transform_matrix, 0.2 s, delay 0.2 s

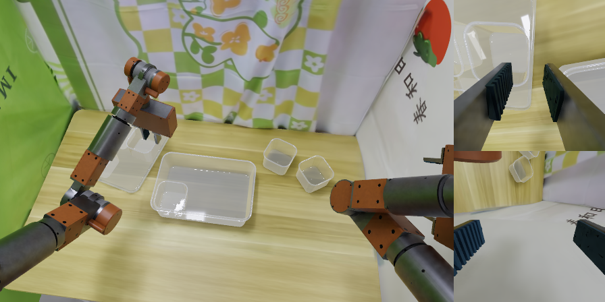R 383 -363 378, 56 0 -83, 83 0 56, 88. L 605 261 110, 3 5 -100, -24 -97 -6, 30. Camera 67 -24 953, 52 6 -85, 12 -99 0
right matrix: -0.001 0.827 0.562 0.383 1.000 0.001 0.001 -0.363 0.000 0.562 -0.827 0.378; gripper: 0.088
left matrix: 0.969 -0.245 0.031 0.605 -0.246 -0.968 0.054 0.261 0.016 -0.060 -0.998 0.110; gripper: 0.030

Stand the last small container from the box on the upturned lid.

right matrix: -0.002 0.827 0.562 0.383 1.000 0.001 0.002 -0.363 0.001 0.562 -0.827 0.378
left matrix: 0.991 -0.133 0.033 0.542 -0.135 -0.989 0.065 0.201 0.024 -0.069 -0.997 0.096
